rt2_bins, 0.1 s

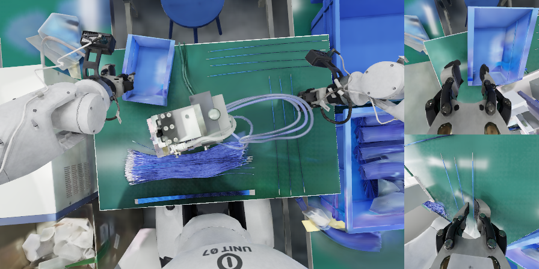R 388 -269 18, -1 50 -87, 0 -87 -50, 11. L 491 230 83, 49 -14 -86, -20 -98 4, 40. Camera 310 25 750, 0 0 -100, -8 -100 0

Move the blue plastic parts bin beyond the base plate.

0 128 128 128 128 128 128 229 130 128 125 128 128 128 169
